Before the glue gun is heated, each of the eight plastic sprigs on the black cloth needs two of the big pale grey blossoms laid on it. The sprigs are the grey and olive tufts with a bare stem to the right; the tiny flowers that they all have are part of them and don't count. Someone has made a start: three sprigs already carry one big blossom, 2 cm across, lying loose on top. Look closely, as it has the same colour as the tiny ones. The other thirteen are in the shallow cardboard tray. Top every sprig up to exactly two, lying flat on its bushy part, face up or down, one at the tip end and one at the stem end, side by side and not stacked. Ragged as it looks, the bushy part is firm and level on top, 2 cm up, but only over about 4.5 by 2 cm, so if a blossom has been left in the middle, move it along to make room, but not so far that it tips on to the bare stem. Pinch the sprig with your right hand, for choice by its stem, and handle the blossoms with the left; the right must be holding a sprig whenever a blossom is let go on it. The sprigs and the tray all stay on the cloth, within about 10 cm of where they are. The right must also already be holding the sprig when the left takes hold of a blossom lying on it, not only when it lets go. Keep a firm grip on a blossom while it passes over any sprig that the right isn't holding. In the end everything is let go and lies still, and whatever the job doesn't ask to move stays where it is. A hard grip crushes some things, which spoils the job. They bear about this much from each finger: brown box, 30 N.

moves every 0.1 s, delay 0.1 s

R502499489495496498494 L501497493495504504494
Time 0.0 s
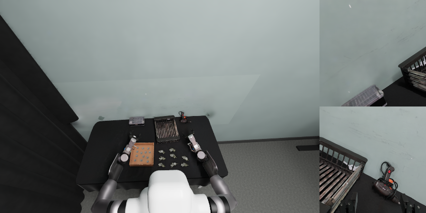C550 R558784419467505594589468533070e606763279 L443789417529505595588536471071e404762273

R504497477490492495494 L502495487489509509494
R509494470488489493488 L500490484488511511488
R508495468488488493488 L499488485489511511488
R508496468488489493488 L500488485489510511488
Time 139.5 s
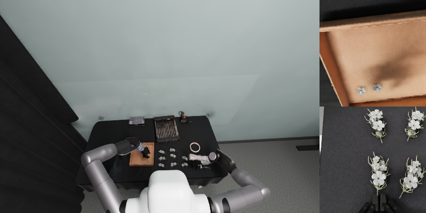C550 R560818351436577505509500600003e632724286 L472809368531595497509500600029e404698320

L492531500
L496524499
L499517499
L502509499
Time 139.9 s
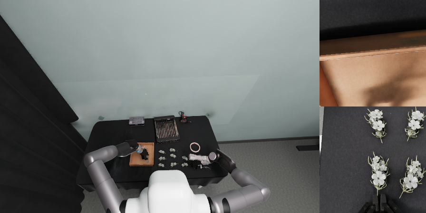C550 R560818351436577505509500600003e632724286 L470818368531595497508500600029e404703321

L502505499
L502503499500501501494
L502503499500501501494
L501503498500501500488
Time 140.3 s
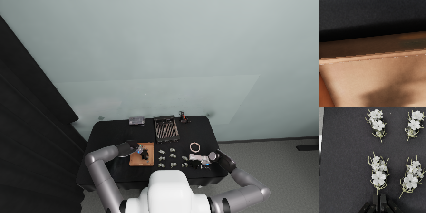C550 R560818351436577505509500600003e632724286 L470819369531595498509500600024e405704321

L501502497500501500488
L501502497500501500489
L500501497500500500490
L501493497500500500494
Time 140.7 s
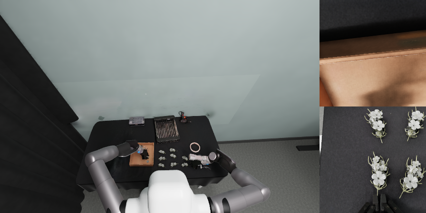C550 R560818351436577505509500600003e632724286 L470819369531595498509499600019e405703321

L502485497499500500494
L509473499500500500494
L517466499501500500504
L521468498
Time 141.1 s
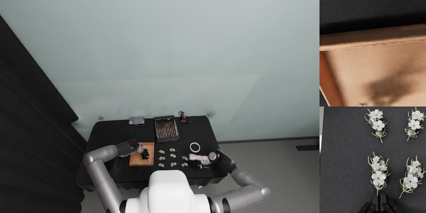C550 R560818351436577505509500600003e632724286 L473811367530595497509500600019e404700321

L520474498
L513486499
L507493500
L501498500
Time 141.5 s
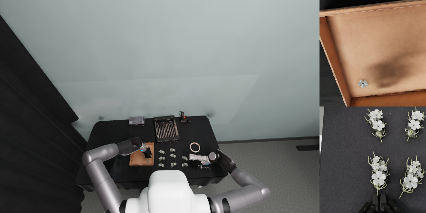C550 R560818351436577505509500600003e632724286 L478805366530595497509500600019e405696321

L501498500
L501498500
L501498501
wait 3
L514501497
L527502494
